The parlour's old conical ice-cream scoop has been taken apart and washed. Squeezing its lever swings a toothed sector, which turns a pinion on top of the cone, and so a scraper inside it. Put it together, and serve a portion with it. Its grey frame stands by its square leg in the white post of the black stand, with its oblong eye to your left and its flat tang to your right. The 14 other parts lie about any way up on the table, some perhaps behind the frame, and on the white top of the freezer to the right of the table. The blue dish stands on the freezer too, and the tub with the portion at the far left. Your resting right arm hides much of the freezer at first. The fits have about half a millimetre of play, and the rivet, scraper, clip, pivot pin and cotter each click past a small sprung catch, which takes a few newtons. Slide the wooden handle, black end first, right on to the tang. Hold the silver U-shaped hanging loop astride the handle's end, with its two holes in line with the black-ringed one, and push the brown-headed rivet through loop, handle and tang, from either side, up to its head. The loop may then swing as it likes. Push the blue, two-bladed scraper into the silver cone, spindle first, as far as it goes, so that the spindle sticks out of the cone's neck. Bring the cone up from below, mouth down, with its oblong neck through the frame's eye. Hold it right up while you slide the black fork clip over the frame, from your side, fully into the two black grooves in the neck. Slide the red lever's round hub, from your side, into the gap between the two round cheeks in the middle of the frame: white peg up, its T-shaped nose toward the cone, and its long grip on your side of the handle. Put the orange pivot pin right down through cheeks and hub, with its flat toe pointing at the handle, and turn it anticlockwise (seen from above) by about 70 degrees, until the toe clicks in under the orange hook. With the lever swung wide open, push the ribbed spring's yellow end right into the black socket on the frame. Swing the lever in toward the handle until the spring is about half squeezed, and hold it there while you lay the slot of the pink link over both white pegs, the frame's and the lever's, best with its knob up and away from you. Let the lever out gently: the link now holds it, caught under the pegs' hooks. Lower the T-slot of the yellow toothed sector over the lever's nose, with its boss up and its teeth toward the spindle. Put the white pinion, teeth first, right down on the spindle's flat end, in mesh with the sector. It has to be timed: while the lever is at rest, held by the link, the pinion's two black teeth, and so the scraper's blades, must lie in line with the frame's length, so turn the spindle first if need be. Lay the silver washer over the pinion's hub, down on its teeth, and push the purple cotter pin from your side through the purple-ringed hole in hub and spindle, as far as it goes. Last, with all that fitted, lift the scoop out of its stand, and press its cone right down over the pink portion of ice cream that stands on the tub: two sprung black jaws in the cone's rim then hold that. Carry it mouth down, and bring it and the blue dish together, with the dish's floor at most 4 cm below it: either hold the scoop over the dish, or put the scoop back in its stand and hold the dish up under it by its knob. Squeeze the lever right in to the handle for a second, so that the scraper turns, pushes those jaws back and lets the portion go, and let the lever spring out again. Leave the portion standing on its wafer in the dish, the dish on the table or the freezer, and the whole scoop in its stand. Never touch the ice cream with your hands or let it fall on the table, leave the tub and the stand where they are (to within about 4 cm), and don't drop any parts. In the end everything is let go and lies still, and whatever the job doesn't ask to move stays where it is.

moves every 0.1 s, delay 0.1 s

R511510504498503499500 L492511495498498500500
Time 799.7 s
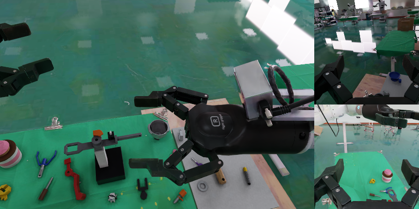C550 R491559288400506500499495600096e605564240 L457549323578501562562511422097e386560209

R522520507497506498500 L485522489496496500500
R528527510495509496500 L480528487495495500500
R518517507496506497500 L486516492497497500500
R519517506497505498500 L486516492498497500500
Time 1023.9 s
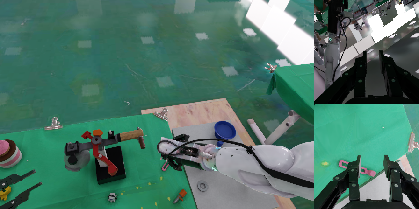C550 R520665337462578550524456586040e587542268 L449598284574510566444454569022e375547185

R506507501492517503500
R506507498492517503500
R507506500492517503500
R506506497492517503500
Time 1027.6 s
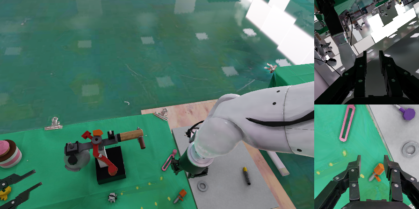C550 R536673316500599515596504471040e565534277 L449598284574510566444454569022e375547185

R502500486493518503500
R502500486493518503500e505509498
R504499487493519502500
R504500488493519502500
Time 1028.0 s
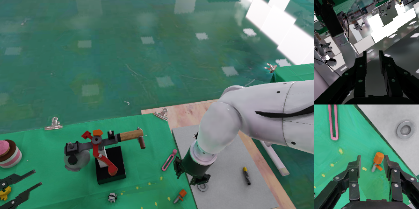C550 R537673311499600507586504450040e566535277 L449598284574510566444454569022e375547185

R503500488493518503500
R501505491495512502500
R501509495498506501500
R498510496
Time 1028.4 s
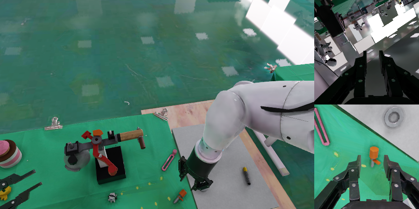C550 R539674307497600499571501430040e567539276 L449598284574510566444454569022e375547185

R497508498499501500500
R498507499499502500500
R496507497
R497508497499501501500
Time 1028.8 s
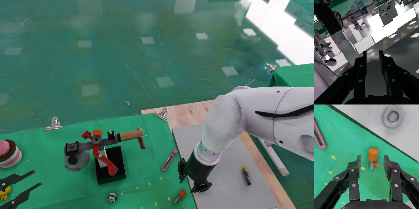C550 R539677307497600498570500428040e566541276 L449598284574510566444454569022e375547185

R498506499
R498502498
R497500498
R497500500
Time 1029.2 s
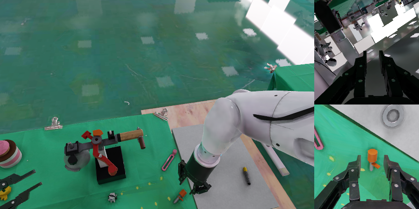C550 R539679306497600497569500428040e565543276 L449598284574510566444454569022e375547185

hold
R498500499
R498500498
hold
